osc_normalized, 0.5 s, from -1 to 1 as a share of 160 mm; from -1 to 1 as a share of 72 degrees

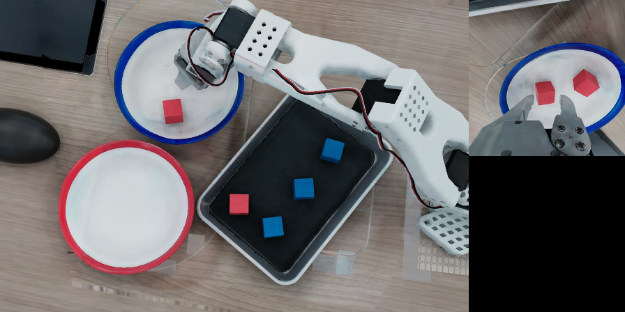R 295 -87 32, 23 -8 -97, 60 80 7, 28. Camera 211 122 666, 4 -19 -98, -98 -19 0

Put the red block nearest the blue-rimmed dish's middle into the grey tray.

[0.024, 0.020, 0.005, -0.002, -0.006, 0.002, 0.86]
